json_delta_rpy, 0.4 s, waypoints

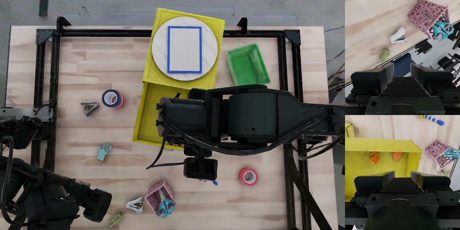R -18 -48 235, -20 22 -95, -97 7 22, 27. L -198 194 156, -50 -44 -75, -9 -83 55, 30. Camera 1 3 699, 8 -2 -100, 0 -100 2

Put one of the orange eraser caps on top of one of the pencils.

{"right": {"position": {"x": -1.1, "y": 1.2, "z": -64.5}, "rotation": {"roll": -10.5, "pitch": -0.5, "yaw": 0.4}}, "left": {"position": {"x": 0.1, "y": 0.0, "z": -0.2}, "rotation": {"roll": 0.1, "pitch": 0.0, "yaw": 0.0}}}
